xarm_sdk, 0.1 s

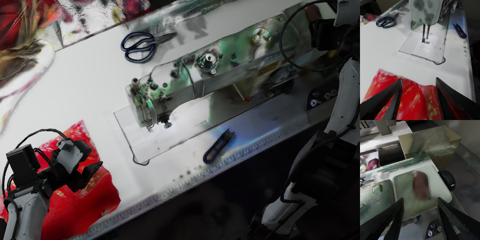R 380 -577 263, 77 -22 -60, -31 -95 -5, 59. L 373 86 91, 29 -76 -58, -93 -37 2, 60. Camera 35 -14 1053, 32 -15 -93, -43 -90 0
right.set_servo_cartesian([379.8, -576.6, 262.9, -175.6, -52.8, -21.4])
right.set_gripper_position(512)
left.set_servo_cartesian([372.7, 86.1, 91.3, 177.8, -54.5, -66.5])
left.set_gripper_position(516)

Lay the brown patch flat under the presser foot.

right.set_servo_cartesian([397.6, -583.1, 275.3, -178.4, -56.8, -17.1])
right.set_gripper_position(518)
left.set_servo_cartesian([372.5, 86.1, 91.2, 177.7, -54.5, -66.5])
left.set_gripper_position(518)
